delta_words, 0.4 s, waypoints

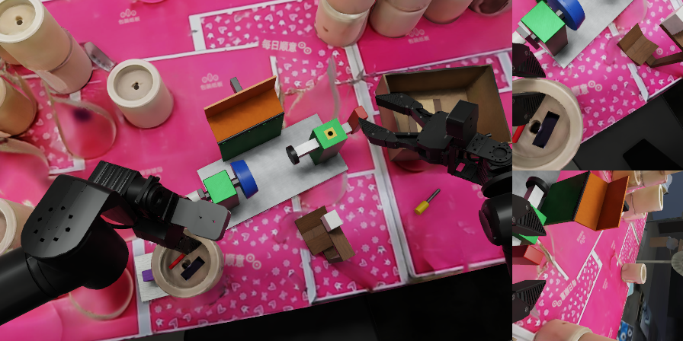R 235 802 326, -69 47 55, 62 0 78, 56. L -112 776 76, 19 98 -8, -33 -1 -94, 19. Camera 1021, 0 97 25, 100 0 0

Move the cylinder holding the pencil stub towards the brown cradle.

R right 0 close 1 L right 103 down 74 away 6 ccw 3 close 19
